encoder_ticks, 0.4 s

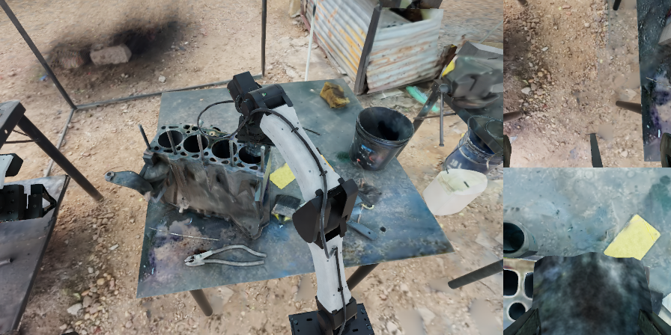R joints 22 119 138 -82 17 33, 453 -184 266, 50 -12 -86, -26 -97 -2, 59. L joints 13 76 99 -83 7 11, 275 353 308, 50 -1 -87, 0 -100 1, 98. Camera -90 -86 799, 63 -9 -77, -14 -99 0
2296,3408,3616,1114,2244,2423,59,2193,2914,3170,1099,2126,2177,98

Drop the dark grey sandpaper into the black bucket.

2275,3405,3650,1116,2238,2391,55,2193,2914,3170,1099,2126,2177,98
